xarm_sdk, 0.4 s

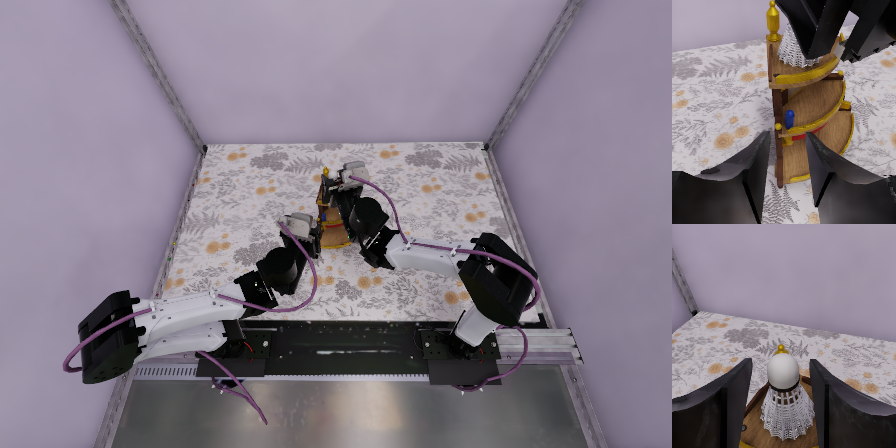R 374 31 275, 93 32 17, 33 -94 -8, 47. L 260 86 211, 96 -27 -3, -27 -96 1, 29. Camera -121 10 858, 51 2 -86, 1 -100 -2
right.set_servo_cartesian([373.6, 31.4, 275.3, -24.9, -79.2, -135.9])
right.set_gripper_position(484)
left.set_servo_cartesian([260.4, 86.1, 211.4, 168.4, -88.0, -4.3])
left.set_gripper_position(301)

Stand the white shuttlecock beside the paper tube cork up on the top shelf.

right.set_servo_cartesian([364.1, 24.2, 276.8, -16.9, -78.5, -144.9])
right.set_gripper_position(488)
left.set_servo_cartesian([234.7, 103.7, 204.1, 186.5, -80.0, -22.2])
left.set_gripper_position(708)
